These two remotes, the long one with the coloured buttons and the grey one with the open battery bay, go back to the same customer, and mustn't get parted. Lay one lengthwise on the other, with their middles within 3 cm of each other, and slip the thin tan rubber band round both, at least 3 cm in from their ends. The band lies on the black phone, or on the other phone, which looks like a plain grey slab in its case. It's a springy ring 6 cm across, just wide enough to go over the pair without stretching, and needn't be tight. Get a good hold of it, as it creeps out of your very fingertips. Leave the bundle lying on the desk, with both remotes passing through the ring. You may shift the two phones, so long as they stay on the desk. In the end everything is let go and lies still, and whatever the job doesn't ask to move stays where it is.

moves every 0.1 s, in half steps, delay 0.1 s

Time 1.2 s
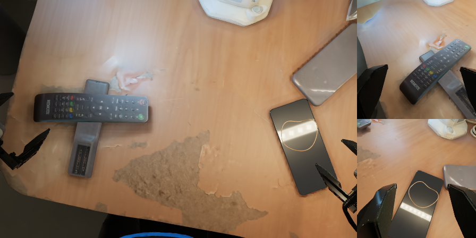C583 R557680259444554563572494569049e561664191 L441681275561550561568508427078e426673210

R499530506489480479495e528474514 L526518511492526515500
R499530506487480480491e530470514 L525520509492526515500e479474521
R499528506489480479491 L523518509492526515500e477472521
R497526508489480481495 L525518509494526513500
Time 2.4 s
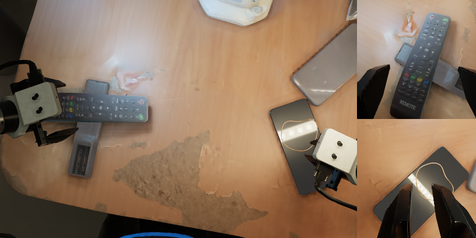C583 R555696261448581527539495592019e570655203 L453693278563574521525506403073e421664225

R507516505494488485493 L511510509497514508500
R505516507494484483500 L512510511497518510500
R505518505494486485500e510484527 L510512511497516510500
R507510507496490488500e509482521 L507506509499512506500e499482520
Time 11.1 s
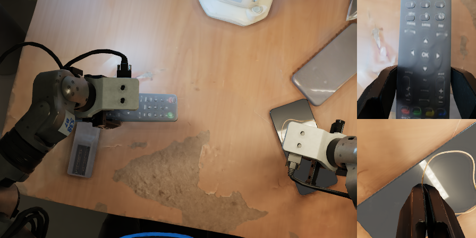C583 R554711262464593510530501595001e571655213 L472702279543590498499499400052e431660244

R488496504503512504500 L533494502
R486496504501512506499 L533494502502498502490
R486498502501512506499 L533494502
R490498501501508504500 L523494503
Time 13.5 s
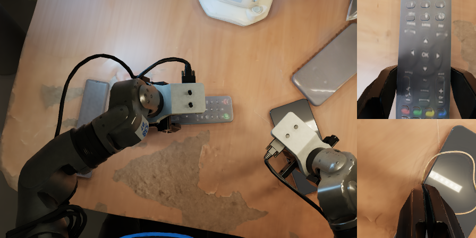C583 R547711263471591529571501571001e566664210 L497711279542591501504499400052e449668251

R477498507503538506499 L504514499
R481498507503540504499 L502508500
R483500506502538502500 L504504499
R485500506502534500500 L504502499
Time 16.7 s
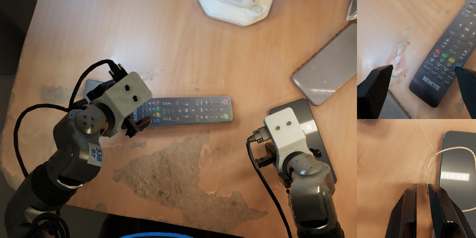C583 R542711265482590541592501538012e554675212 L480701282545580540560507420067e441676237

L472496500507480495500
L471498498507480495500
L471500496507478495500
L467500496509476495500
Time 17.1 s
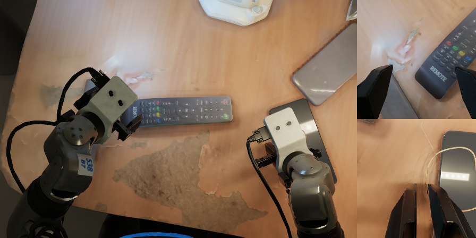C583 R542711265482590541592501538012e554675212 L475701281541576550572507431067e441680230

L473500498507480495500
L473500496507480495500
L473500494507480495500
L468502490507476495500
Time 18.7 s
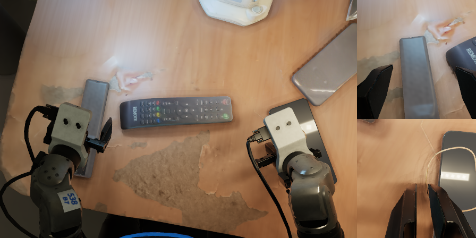C583 R542711265484590541593499538012e554675212 L460703277523566572595502468067e451687210

R496500499 L497504490502494498500
L499504490502496500500
R504500501 L501504490502496498500
R504500501 L502504488502496498500
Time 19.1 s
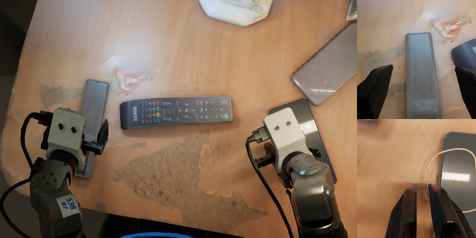C583 R541711265482589541592501539012e555675212 L459704277520565574596502472067e453687208

L502504488502494498500
L504504487504494497500
L505504489504494497500
L505504489504496497500
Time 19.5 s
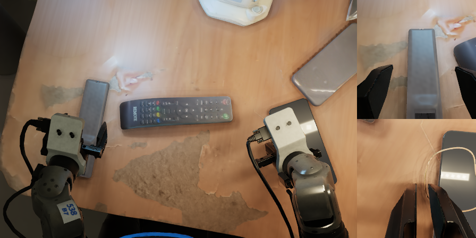C583 R542711265482590541592501538012e555675212 L458705275517564575598501478067e456687205

L505504489502496498500
Re502498500 L507502491e516498486
Re502498500 L509500493e507498491
L507502493502500500500
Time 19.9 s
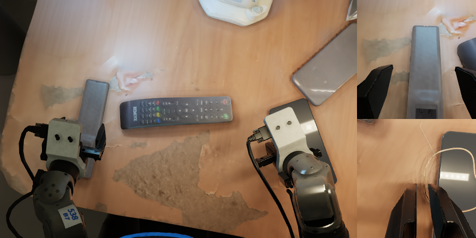C583 R542711265483590541592501538012e556674212 L457705274513563577598500483067e459686203

L509502493
L513500494
L514500496
L514500496499506496500
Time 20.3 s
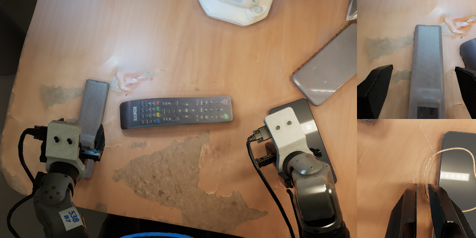C583 R542711265483590541592501538012e556674212 L456706274512562578599501484067e459686202

L514500496499506496500
L512500496
L508500497
L506500499
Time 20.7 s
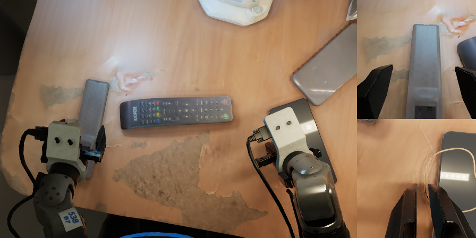C583 R542711265482590541592501538012e556674212 L457706273513562577599500483067e459686201

hold
hold
hold
R500504502501498496500 L500512500494500501500
R499506506503496492500 L502522500490500503500
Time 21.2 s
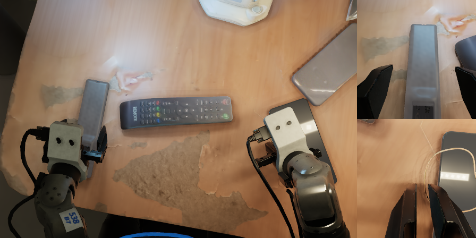C583 R542711265483590541592500538012e556674212 L458706273514562577598500482067e459686201

R499508506504494487500 L502534500484500504500
R501510506504494483500 L498538500482500504500
R503508504502496488500 L496530501486498504500
R502508502503496490500 L496526499488498504500
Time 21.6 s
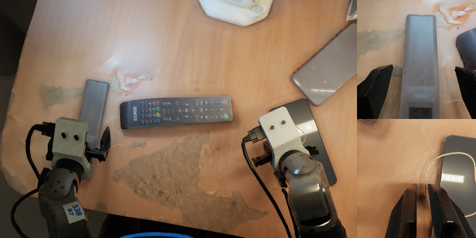C583 R541713266487590542591494541012e555675212 L459710273515568572598499480067e459686203

R502508502503496492500 L496524499490498503500
R502508502503498492500 L498520500494498501500
R504508499 L496516499
R504504497 L496508501
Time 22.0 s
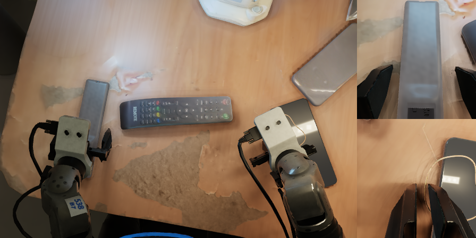C583 R541714267490589544590489543012e555675212 L459714273514571569598500480067e458687204

R501504496 L496506501
R501504496498500498488 L496504501500498500460
R501504496498500498488 L498504500498498500460
R501504496 L498502500500498500460
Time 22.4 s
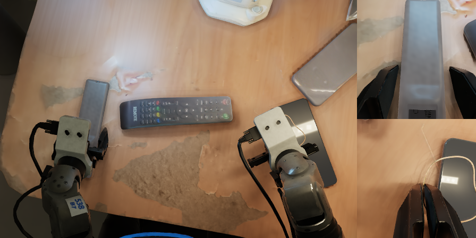C583 R541714267490589544590489543003e555675212 L458714273514571569598500480050e459687204

R502504498 L498502498498498500460
R500502498 L498502498498500500460
R502502498 L498502498498500500460
R501492496 L500486498
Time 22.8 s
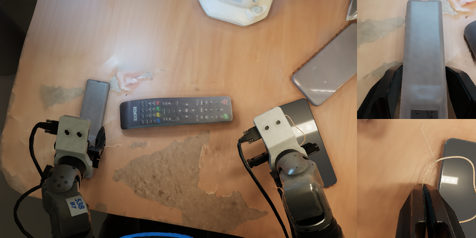C583 R541714267490589544590489543002e555675213 L458714273513571569598500481045e458687204

R502480498 L500470498
R500468498494504515499 L502456498500514502490
R494460503492508529499 L510446501502528502490
R493458505489510540499 L522452497502538502490
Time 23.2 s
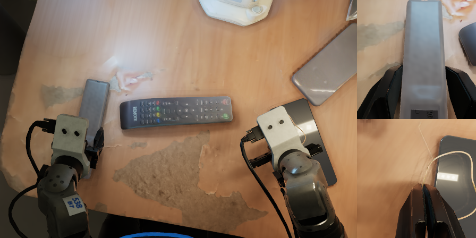C583 R542710266487590541591495541002e557673214 L458709273517572567597501475045e454686207

R491458505486510544499 L539458493502542498490
R487462506487510540499 L545472492500538498490
R483466506489510538499 L542480494500534498490
R485468508491508536499 L537488493500530500490e494498513
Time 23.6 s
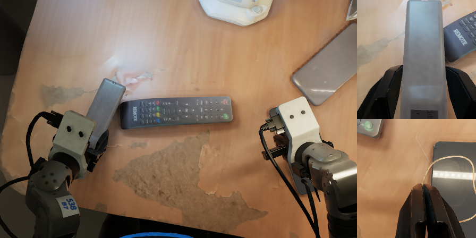C583 R542705267470589535592517534002e562669218 L464703271532572561589500454045e446685211

R489468512492508533499 L535490493502528500490e499500508
R490470516492508531499 L530490498505526503490
R488470516492508531499 L530490498505528503490
R488472518492508531499 L532492498503528504490
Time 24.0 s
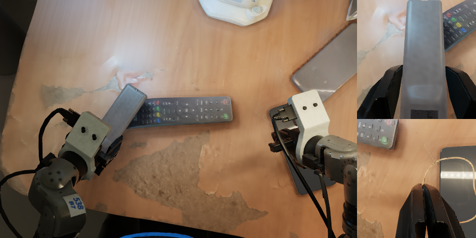C583 R541701269458585532590534528002e564666220 L470702269542572555580499440045e444685213

R488472518492508533499 L534494495502530502490
R489472522494508531499e518470516 L536496495502530502490
R491472523494508531499e520466515 L535496493502530502490
R485472524494508533499 L536496495502530502490e504500516
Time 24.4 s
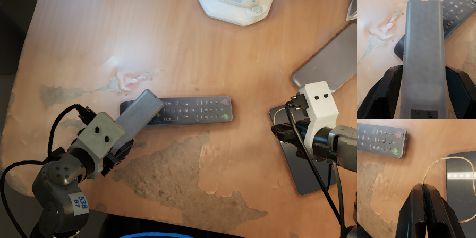C583 R540698271447580529585549521002e566663223 L475702268550572547569500428045e443684215

R481474525493508535499 L534496495500528502490e506502515
R485474526494508533499 L530496498502526502490
R490474528494508531499e509472521 L528496498503528504490
R494476527494510529499e509470521 L532496496502528502490
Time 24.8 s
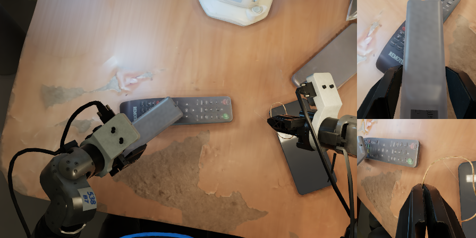C583 R538696274435571528575564514002e567659227 L481702267558573538556499417045e444684218

R492476527494510531499 L534496495502530502490
R486476528494510533499 L533498493502530500490
R490476530494510531499 L531498494502528502490
R497484523497506521499 L520498497502518502490
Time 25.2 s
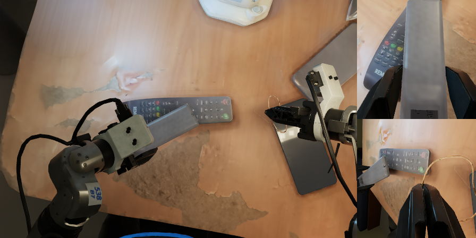C583 R536693278425561527564576506002e567656231 L487702265563573528541499409045e444684221

R495486521497506519499 L520496497502518502490
R495486521498506518499 L520498497502518502490
R493482525499508522499e497482523 L522496499502520500490
R495484523499506520499e497482521 L520496497502520500490
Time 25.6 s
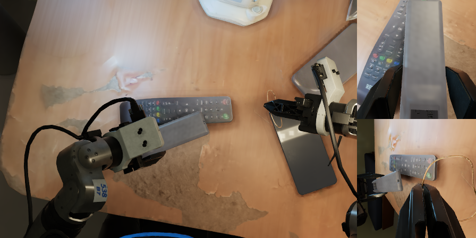C583 R536693280421554527557582501001e566655234 L490702264565573521532499405045e444683224

R495482519498506518499 L516496500502516500490
R495484519500506516499 L516496500502514500490
R495486519500506516499 L514496502502512502490e491490521
R495486521500506516499 L514494500502514500490e491490521
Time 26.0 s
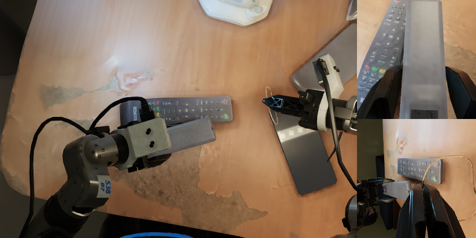C583 R535692282417548528549587497002e565654237 L493702264566573515523499403045e444683226

R497486521500506514499 L514496498502512500490
R498488518502504512499 L514496500502510498490
R496488517502504512499 L511494505502510500490
R498488516502504512499 L511494505502510500490
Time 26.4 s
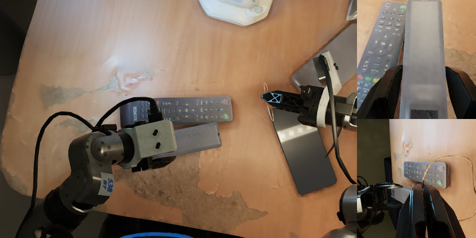C583 R535692284415543529544590494001e563654240 L495702263567574511517499402045e443682228

R496488517501504510499 L510494503502510500490
R498490516501504510499 L510494503504508499490
R498492514501504510499 L513494504504510499490
R498492514502504512499 L513494504504510499490
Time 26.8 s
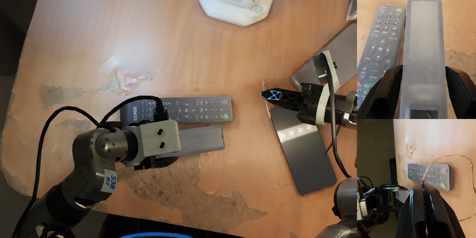C583 R534692285413540529539592492001e561653242 L496702263567574507513498401045e444681230

R500494514502504512499 L512494502502510498490
R500494514501504510499 L512492502502510498490
R502496512501504508499 L512492502502510498490e495490519
R502494512501504508499 L511492505504508499490e495490519
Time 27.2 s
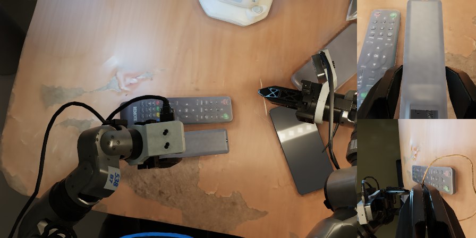C583 R534693286411535530533594490001e558654246 L498702262567574503507498400045e444681231

R501494510503504506499 L506494503
R503494508 L503494506
R503490508 L501492508
R501486510506500501499 L499492508
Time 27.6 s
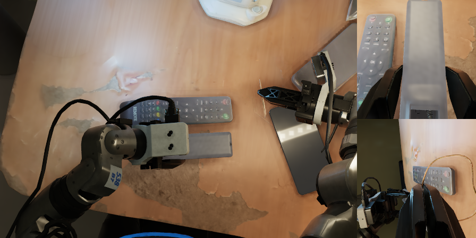C583 R534694286411534531532594488001e556654247 L499702262567574501504498400045e444680233

R502484512506502501499 L499494508
R501488510 L499496506
R499492506 L499496504
R496494503
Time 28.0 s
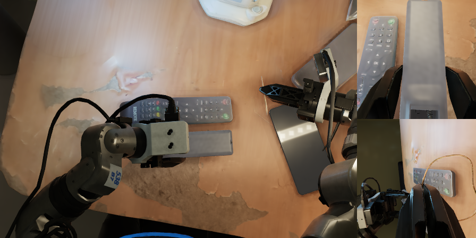C583 R534693287411533532532594490001e556653247 L499701262568574502504499400045e444680233

hold
Re497498505
Re495498507
Re495498507
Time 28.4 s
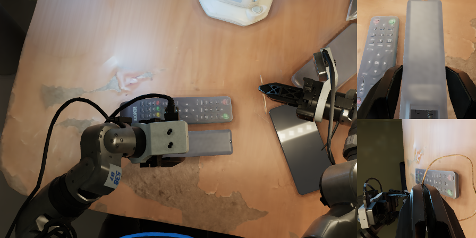C583 R534692287411533532531595490001e557653247 L499701263568574502504499400045e444680233

hold
hold
hold
hold
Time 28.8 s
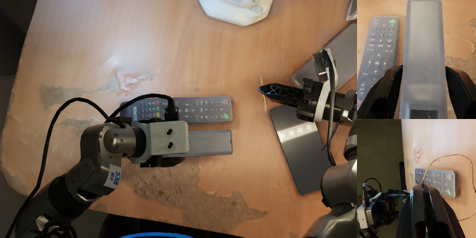C583 R534692287411533532531595490001e557653247 L499701263568573502504499400045e444680233

L500502512
L499502524
Re493498507 L498504533
Re493498507 L500502528
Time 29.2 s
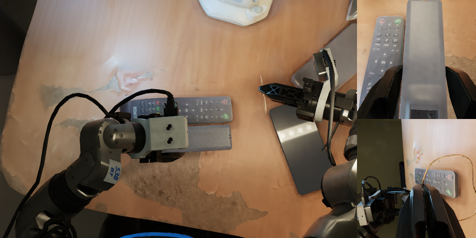C583 R534692287411533532531595490001e557653247 L498701266567574504505501400045e444679235

L502504528
L502504528
L502504532498502498490
L500504532
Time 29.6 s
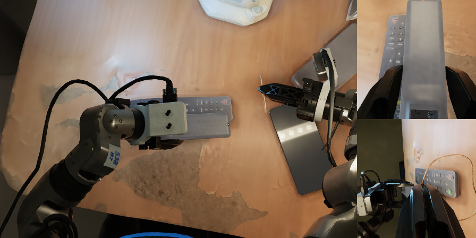C583 R534692287411533532531595490001e557653247 L498702272567574503505500400045e445678238

L502502526
L501510522
L503516522
L503522524
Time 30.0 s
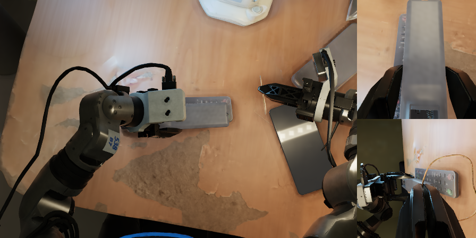C583 R534692287411532532531595490001e557653247 L498703276567574502504499400045e446677240

L503516520
L504520512
L505524505
L504520501
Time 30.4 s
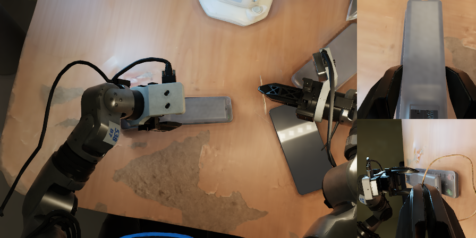C583 R534692287411532532531595490001e557653247 L498707279567574502504500400045e447677240

L504514497
L504510497
L504506497
L503506495
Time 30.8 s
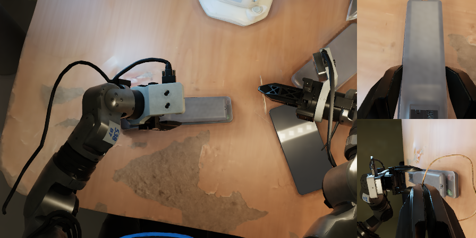C583 R534692287411532532531595490001e557653247 L498709279567574502503500400045e448677240

L503506495498500498523
L503506495498500498523
L503506495498500498520
L503502495
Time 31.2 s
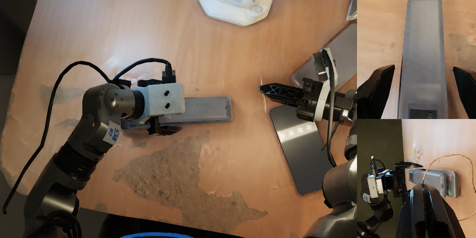C583 R534692287411532532531595490001e557653247 L498709279568574502504500400066e448677240

L502502498
hold
hold
L504512499498500514500
